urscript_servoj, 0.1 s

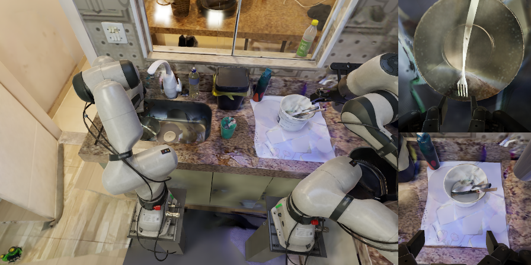R joints 39 -80 -36 -160 -48 107 27, 344 -365 565, 45 1 -89, 1 -100 0, 89. L joints 32 45 -5 -114 44 164 99, 554 560 117, 8 18 -98, -91 41 0, 38. Camera -316 74 1241, 57 6 -82, 9 -100 -1
servoj([0.6821, -1.4003, -0.6349, -2.7846, -0.8370, 1.8633, 0.4703]) # right
rq_move(1) # right
servoj([0.5581, 0.7871, -0.0960, -1.9865, 0.7764, 2.8626, 1.7365]) # left
rq_move(145) # left

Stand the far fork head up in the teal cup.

rq_move(0) # right
servoj([0.5587, 0.8238, -0.0915, -1.9630, 0.7777, 2.8702, 1.7407]) # left
